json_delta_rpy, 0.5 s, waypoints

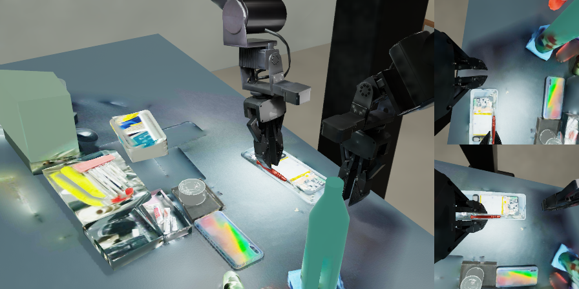R 142 88 32, -2 22 -98, 99 13 1, 16. L 83 293 42, 14 2 -99, 14 -99 0, 16. Camera 769 901 733, -43 -72 -54, -86 51 1

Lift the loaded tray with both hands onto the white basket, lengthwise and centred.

{"right": {"position": {"x": -37.2, "y": -40.3, "z": 16.9}, "rotation": {"roll": 11.3, "pitch": -6.7, "yaw": 0.5}, "grip": 0.15}, "left": {"position": {"x": 7.7, "y": -30.3, "z": -3.9}, "rotation": {"roll": 0.0, "pitch": -0.2, "yaw": -0.1}, "grip": 0.15}}
